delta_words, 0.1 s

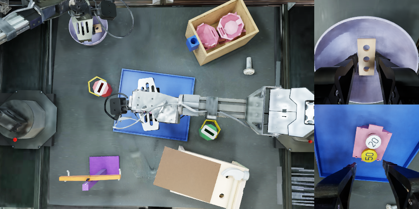R -24 777 50, 13 99 2, -9 -1 100, 41. L -262 821 325, 1 100 0, -15 0 99, 27. Camera 853, -3 100 7, 100 3 0

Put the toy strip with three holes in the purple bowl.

R down 1 tipaway 0 open 1 L right 0 tipaway 0 close 2
